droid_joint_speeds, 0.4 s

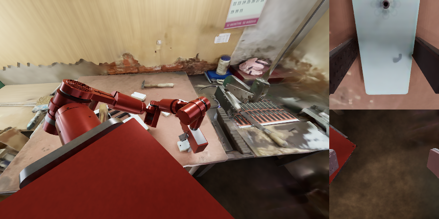R joints 165 -53 -104 -110 85 149 18, 369 -404 144, 22 4 -97, 61 -79 10, 94. L joints -133 -97 160 -111 -46 124 113, 357 134 15, 1 1 -100, 48 88 1, 59. Torso joints 578. Base. Head 46 47. Camera 95 42 559, 48 48 -74, 71 -70 1

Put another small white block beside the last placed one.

[0.00, 0.00, 0.00, 0.00, 0.00, 0.00, 0.00, 0.00, -0.13, -0.09, -0.17, -0.02, -0.19, 0.18, -0.15, 0.37, 0.000, 0.000, 0.000, 0.000, 0.00, 0.00]
